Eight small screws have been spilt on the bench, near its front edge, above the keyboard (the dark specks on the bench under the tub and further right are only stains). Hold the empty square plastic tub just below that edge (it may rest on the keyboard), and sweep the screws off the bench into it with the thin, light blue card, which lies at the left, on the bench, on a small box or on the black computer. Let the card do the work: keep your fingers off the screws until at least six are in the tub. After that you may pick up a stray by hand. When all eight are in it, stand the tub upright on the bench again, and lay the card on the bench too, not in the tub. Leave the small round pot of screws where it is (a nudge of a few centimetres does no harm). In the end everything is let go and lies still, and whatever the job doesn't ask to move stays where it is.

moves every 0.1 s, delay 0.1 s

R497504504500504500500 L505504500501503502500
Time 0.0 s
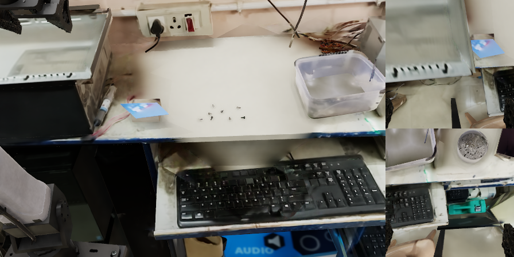C542 R604567374507588546599499487094 L428567396506588548599501487094

R494507507500508501500 L509507500502506505500
R488514514501516502492 L518514501505511509492
R485517521503522502492 L523514502510515513492
R484519525504528502490 L525514503514518516490
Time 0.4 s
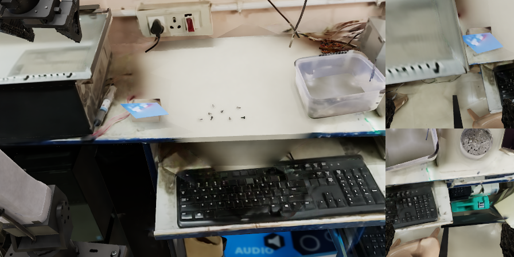C542 R600571376508590543598501481089 L433572395506589545598503479089

R487517528506533502494 L524512506516518518494
R489517530507535501492 L523511510516518518491
R490520530506537501494 L523511512517518518494
R489521529506537501492 L523511513517517518491
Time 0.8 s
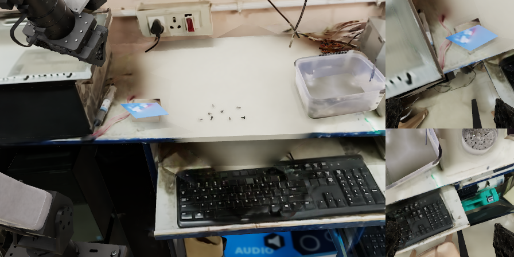C542 R592578383516590540591502459078 L443581393504586551589520459077

R489520528506537501494 L523510512517517518494
R489520527506536501491 L521509513518517517491
R489520527506536501494 L518510514518517517494
R488516528507536501492 L510514515518518517492
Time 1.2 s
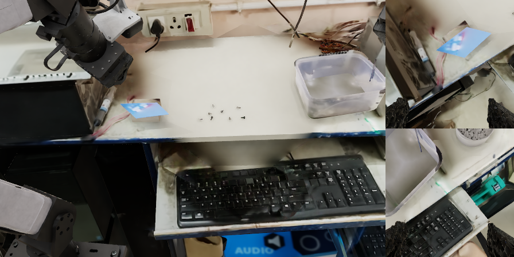C542 R586588390526591533575502434068 L452590394502582558573538443066

R486512529509535501494 L505516517518518516494
R485511527509535501491 L501518518518519516491
R485513523507535500494 L503517519518521516494
R486515521505534500492 L504516520519522515491
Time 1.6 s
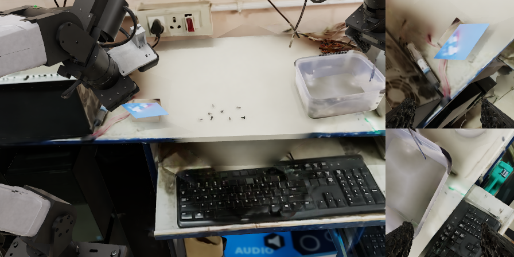C542 R579595400533590528552508415057 L453602395501577564553554434055

R486517517503534500495 L504516520519522515494
R488517512501532499493 L504514520519522515491
R491515507500528498495 L504511521518520513494
R496509499498521497500 L505501520516516509500
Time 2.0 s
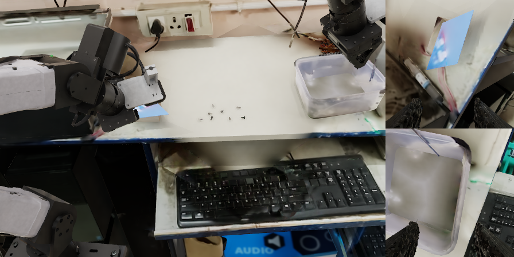C542 R572602410536590523524514404048 L453615397504571570527567431044

R502504492497515496500 L507498519515514507495
R505499489497510496500 L508499517513513506495
R506498489496506495500 L506504513510512506500
R505498491496504495500 L505504511509511505500
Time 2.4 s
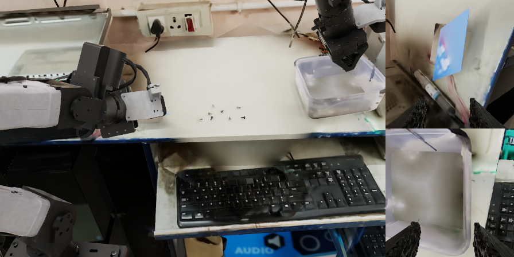C542 R571604411537591519510516402047 L454619400507565576511575435038

R505499492496503495500 L505500510509509503500
R505499491495502494500 L505497509507507502500
R505500491495502494500 L505497509507506501500
R505500491495501494500 L504498508506506501500
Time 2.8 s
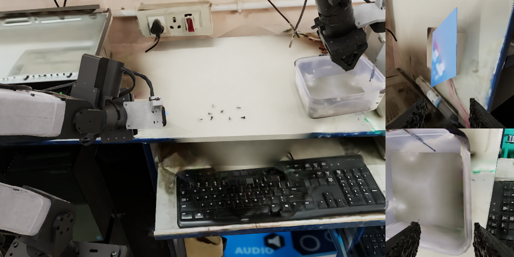C542 R571604412537591518508517402047 L454622401510562578503578437038

R505499491495501494500 L503502507506506502500
R505499491495501495500 L503502507505506502500
R504499493496501496500 L504499507505505501500
R504500494497500498500 L503495506505503500500
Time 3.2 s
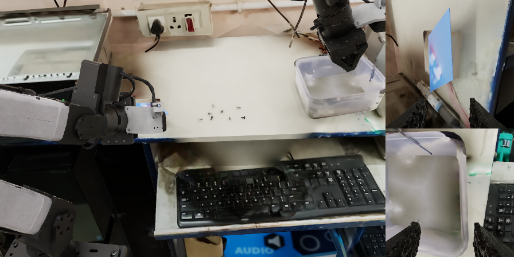C542 R571604410541590516508514401047 L454624401511561578497579439038

R502500497 L503493505504502499500
L502494504503502499500
L502495504503501498500
L502495504503501498500
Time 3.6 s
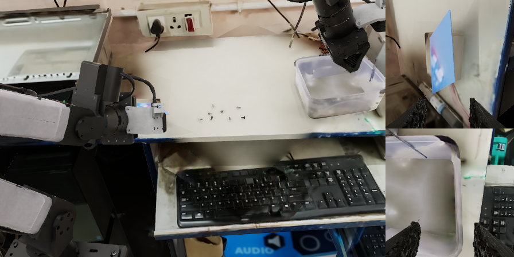C542 R572604409542590514508512401047 L454624402512560579495580440038

L502496503503501498500
L501498502
hold
hold
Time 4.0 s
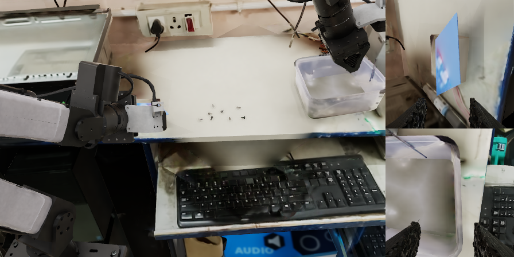C542 R572604409542590514508512401047 L455623403514558580496581442038

hold
hold
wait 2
R499506500 L500504502
R497511499 L500506505
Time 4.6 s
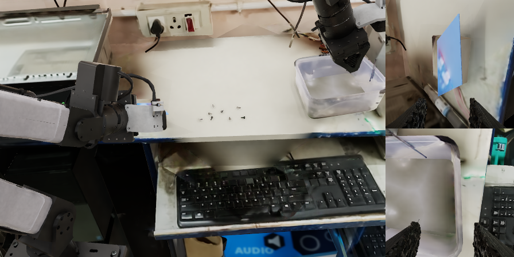C542 R572604409542590514508511401047 L455623403514557581496582442038

R495524498500501500500 L501512512
R491533499 L501515517
R487537501504501501500 L502513520
R485537503506502502500 L504507521503501499500
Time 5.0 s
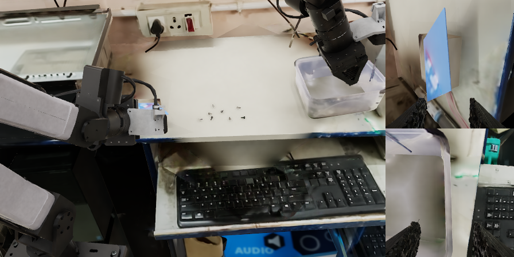C542 R572612406544589509509505401047 L454629405513561578496579439038

R488523507508503503500 L505497517504501498500
R491520509508503503500 L506494518505501498500
R494520509508503503500 L506493519505501498500
R495518506506503502500 L506494518504501499500
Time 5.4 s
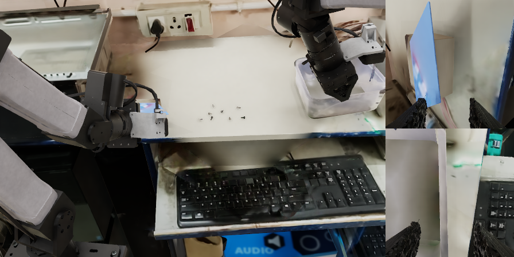C542 R570621406544589510509507401047 L454633408513561578495579439038

R498517506505503502500 L506492518504501499500
R499514508505502502500 L506489518505501498500
R500515506504502502500 L505490516505500498500
R502515505503502502500 L505490513504500498500
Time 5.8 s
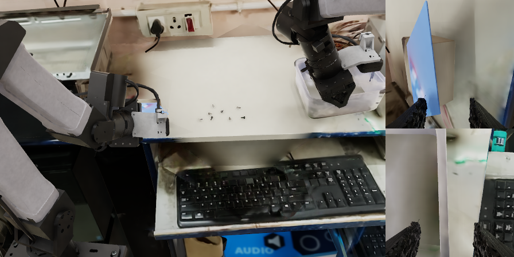C542 R569625406543589511508509401047 L454634410513561578495579439038

R502514506503502502500 L505490512504500499500
R503515505503501501500 L505490511503501499500
R504515505 L504490510
R505515504 L504490510
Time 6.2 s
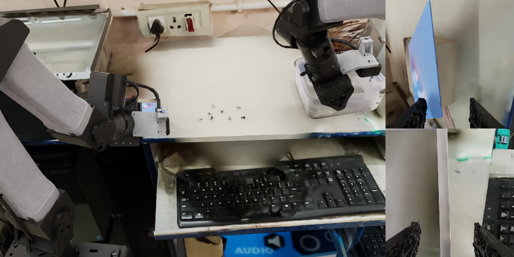C542 R569627407543589513508510401047 L455634411513560579495580440038

R505514505 L503493508
R505512505 L502497504
R504510504
R503508503
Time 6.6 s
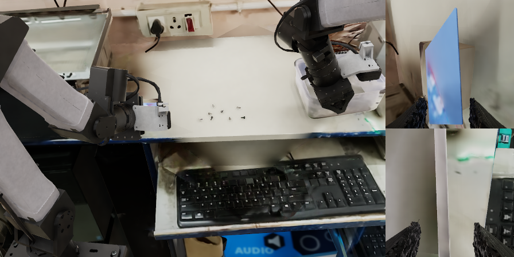C542 R570629407543589513507511401047 L456632414514558580496581442038

R503508502
R503508502
R503506502
R501504502 L499502499
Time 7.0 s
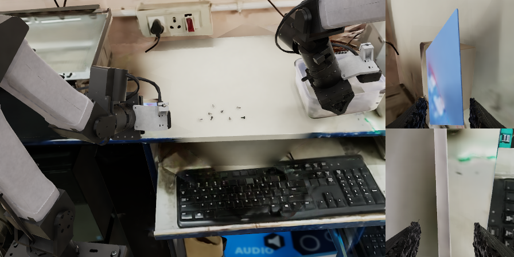C542 R571631408543589514507512401047 L456632414515558580496581442038

L499502499
hold
hold
hold
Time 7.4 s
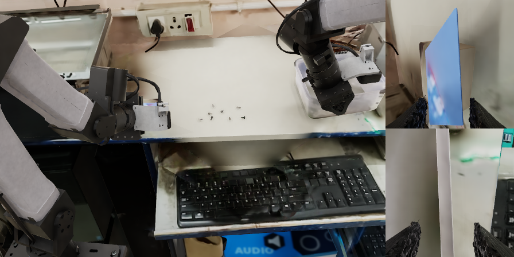C542 R571631408543589514507512401047 L456632414515558580496581442038

R500500499499500500491 L500501499500499500495
R500500499499500500491 L500501499500499500495
R500500499499500500478 L500500499500499500489
R500499499500500501482 L500498499500499500492
R500499499500500501477 L500495500500499500487
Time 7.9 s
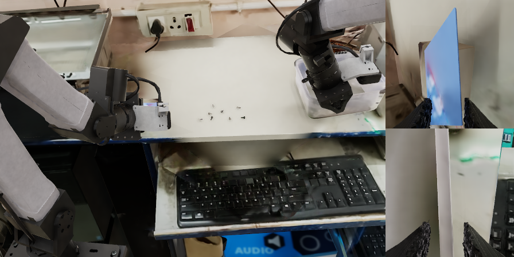C542 R571632408543589514507512401026 L456632414514558580496581442028

R500499499500500501486 L499491501500499500491
R500499499500500501486 L500486502500499500488
R500499499500500501494 L500481504501500500493
L500480504501499500493
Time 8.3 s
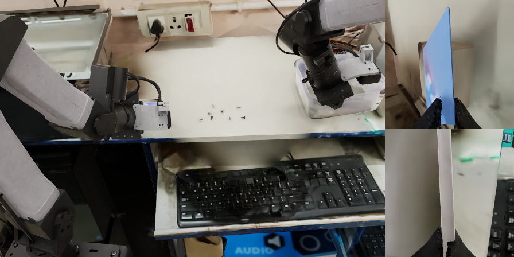C542 R571632408543589514507512401003 L456631414514559580495581441012

L499483502
L498488499500499500494
L497493497
L497493496
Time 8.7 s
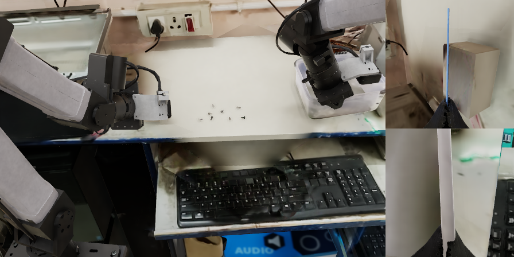C542 R571632408543589514507512401003 L456626416515557581496582443001

L497489496
L497486497
L498485498
L498487500
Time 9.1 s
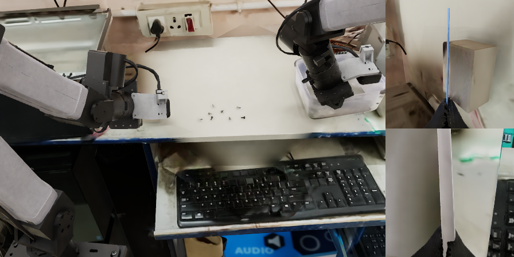C542 R571632408543589514507512401003 L456625415514558580495581442001

L498487499
L498486499
L499484500
L499485501
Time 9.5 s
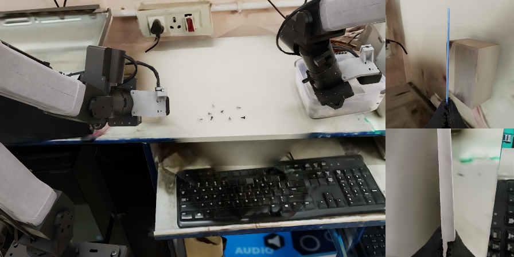C542 R571632408543589514507512401003 L456623415514559579495581441001

L499489500
L498491499
L499491500
L499490500
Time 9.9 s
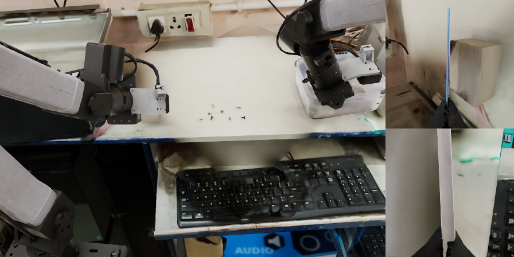C542 R571632408543589514507512401003 L456622415514559579495580441001

L499490501
L499491501
L499495501
hold
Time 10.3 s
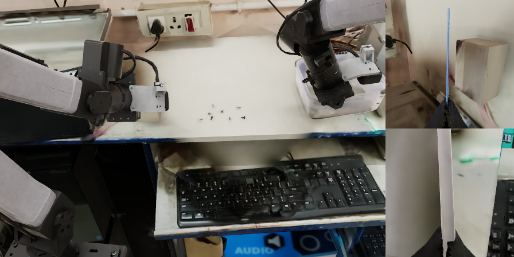C542 R571632408543589514507512401003 L456620415514558580495581442001

hold
hold
hold
hold
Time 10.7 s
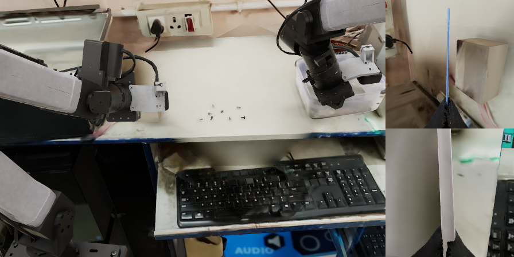C542 R571632408543589514507512401003 L456620415514558580496581442001

R499495500 L503499501498500500500
R499491500 L507499502
R496483495500497500497 L515499504495500500500
R493474490500493499497 L520503503492500501500
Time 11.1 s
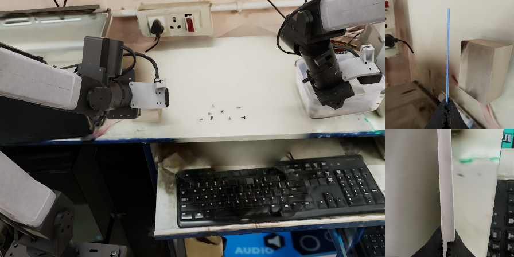C542 R571632408542590514507512401003 L456618416514558580497581442001

R487472477500486499497 L525508502488500502500
R485474469501480498497 L524513500486499503500
R480481463502475497497 L522516499485498504500
R477487469504473498497 L520518498485498504500
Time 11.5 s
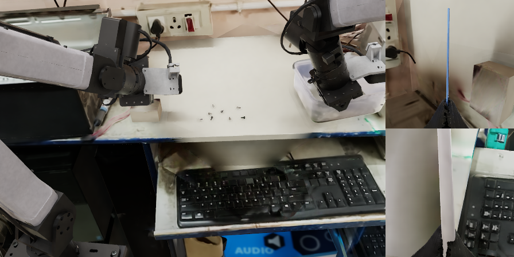C542 R569626397539591514517508402003 L465614419516562576497578437001

R482492486506479499497 L513518496488498504500
R482493490507479499497 L512518495488498504500
R481494488508478500497 L515518496488498504500
R482493490508481499497 L514516497489499504500
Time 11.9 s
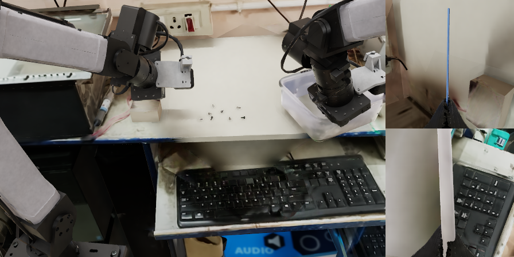C542 R565625385535592519537505407003 L471615420515569571498572430001

R479491488509480500497 L515516498489499504500
R478491488509478501497 L515517497488499505500
R482493490508481500497 L513517497489499505500
R481492487508480501497 L514518496488499505500
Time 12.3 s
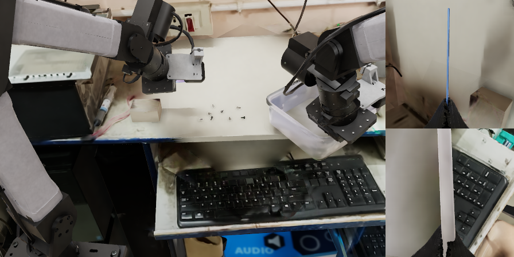C542 R561625375530592526554506416003 L476614422515574566498567426001

R479492485508479501497 L512520495486499505500
R481494488508482500497 L510520496487500505500
R479493485508481501497 L511520495486500505500
R479493483507480501497 L513522494485501504500
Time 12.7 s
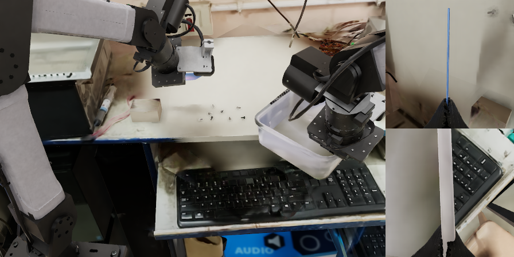C542 R557625365523592531569507428003 L480614424513578561499561421001

R482494486507483501497 L513521493486502504500
R477493488507481501497 L515523492485502504500
R474496488507479501497 L517524491482503504500
R463500495506475501497 L521524493481503503500
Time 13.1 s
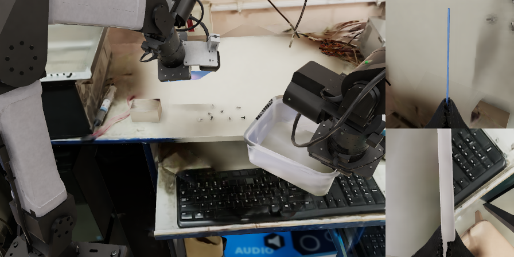C542 R553625357516592536581508442003 L484614426511583555499555417001

R455502506506473502497 L521525492480503503500
R448503519507473503497 L520526489479503504500
R443506523507472503497 L520526488478503504500
R452502522507479503497 L514526485481502504500
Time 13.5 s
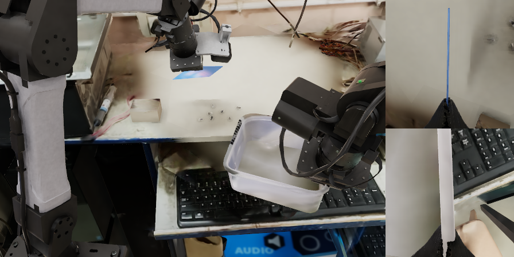C542 R545628353508593537593507463003 L490614430512588546499546411001

R448499524508479505497 L513527483481502504500
R442497526509477506497 L513528483480503504500
R440507528509478506497 L515530489481503504500
R443516528509481507497 L513533489482503504500
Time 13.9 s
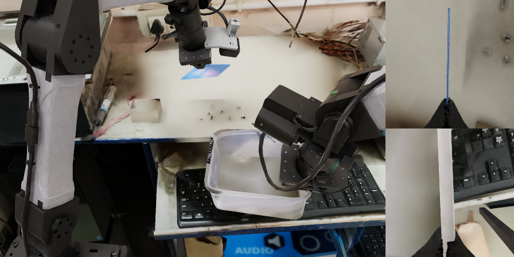C542 R536633355502593536598505482003 L495615432512592537499537407001

R455510525509487507497 L507532484485503505500
R462511525509492507497 L504533484487503504500
R468512524509495507497 L503532487489503504500
R472517522508496506497 L504532491491503503500
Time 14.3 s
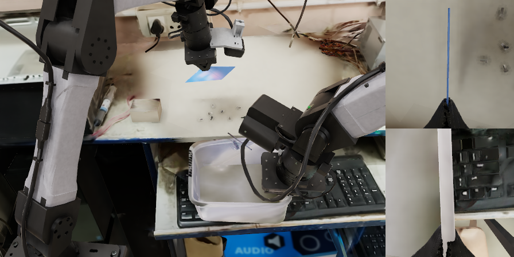C542 R528639358496593536600507493003 L497618433511594531499531405001

R476511519508497505497 L503530491491502503500
R480508520508498505497 L503529491492502503500
R481507522507498505497 L503529492492502503500
R484507521507498504497 L503528493493502503500
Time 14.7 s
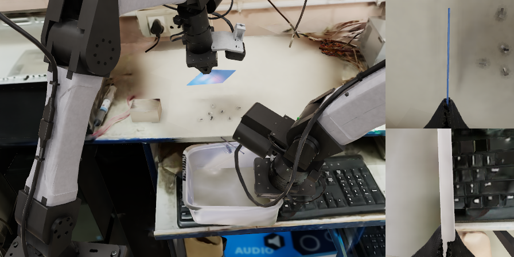C542 R525644360494593537600508495003 L497620433511595529499530404001

R486507521506499503497 L502527493493502503500
R486504521507499504497 L502525492493503503500
R486504521507499503497 L503523492493503502500
R485503521507498504497 L503523492493503502500
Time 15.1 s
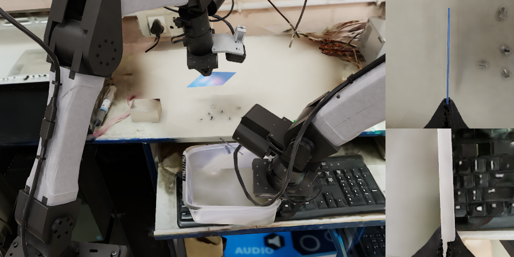C542 R525647362494593537599509495003 L498622433510595529498529404001

R485503520507498503497 L503523491493503502500
R485503521507498504497 L503523490493503503500
R486502519506499503497 L501520491494502503500
R487501517506499503497 L500512494496502502500
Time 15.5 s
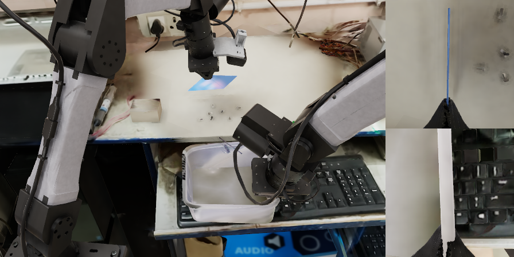C542 R525648364493593537599510495003 L498625433510596526498526403001

R487500515506499502497 L501504495
R487499515506499502497 L501500496
R487499515506499502497 L500500497
R487499515506499502497 L500500498
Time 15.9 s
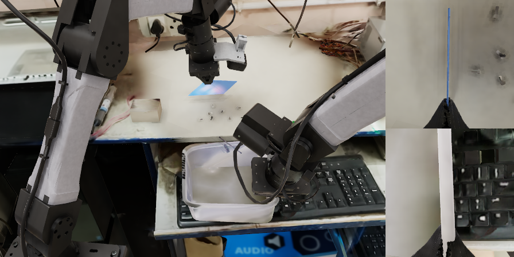C542 R525648365492593537599510495003 L498627432509597523497524403001

R488498513506499502497
R491496511505499501497
R494495509504500501497
R495495507504500501497
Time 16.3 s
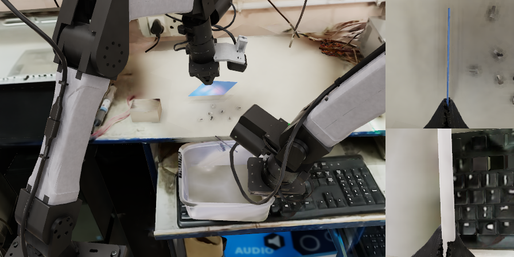C542 R523649367491592539599511497003 L498627432509597523496523403001

R497495505503501501497
R499497503
R500498502
R500498501
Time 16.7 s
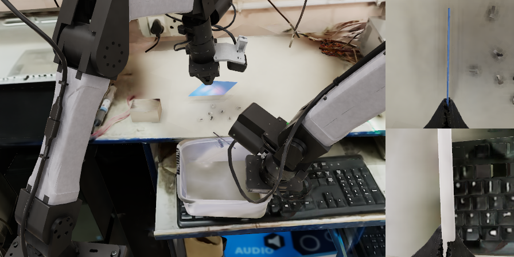C542 R522649368491591541599511497003 L498627432509597523496523403001

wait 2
R500500501 L500504500
R499501502 L500508499
R499502504 L500516499
R499504505 L500525498
R499504507 L500524497
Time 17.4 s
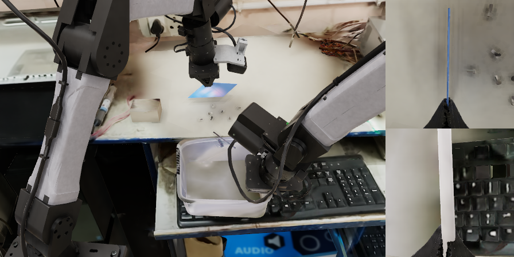C542 R522649368491591541599511497003 L498629431508597522496522403001

R500504508 L502519497
R500502507 L502515488
R500501507 L502515478500500499500
R500500507 L501514467497499499500
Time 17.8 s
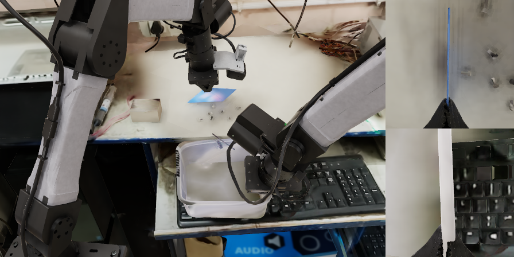C542 R522650369491591541599510498003 L497631430509597524495525403001

R500500507 L501514458494499499500
R499500507 L500514449492499500500
R499500507 L497514446490499500500
R499500506 L495513445490498500500
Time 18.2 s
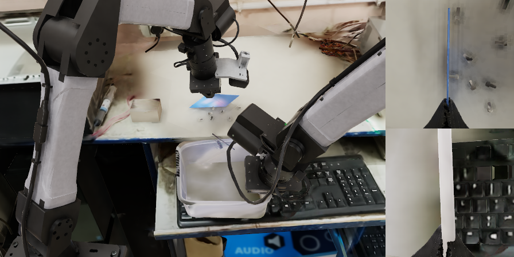C542 R522650369491591541599510498003 L499631422510596527494528404001

R500500506 L493513445489497501500
R500500506 L492513445489497501500
R500500506 L492513445489497501500
R500499506 L490511444488497502500
